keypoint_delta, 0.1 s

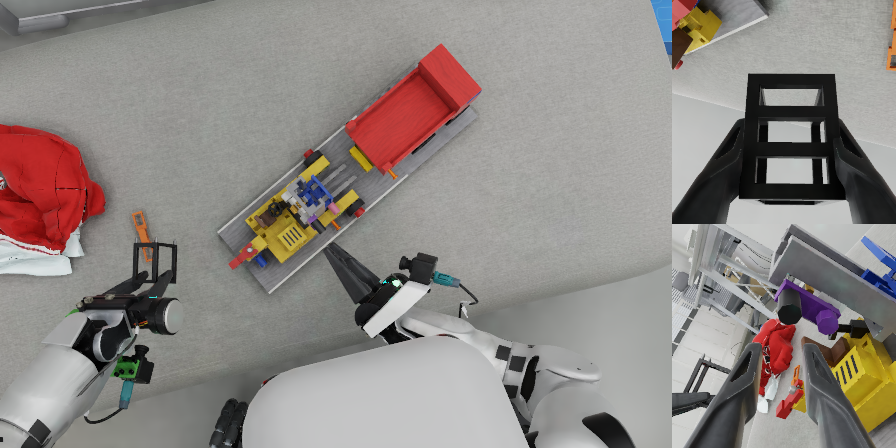R 11 904 46, -65 -1 76, 37 87 34, 19. L -221 901 9, 29 82 50, -94 34 -1, 34. Camera 1023, 1 100 9, 100 -1 0

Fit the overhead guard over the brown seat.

R500500500498496498502504501 L495485502540485499475503505
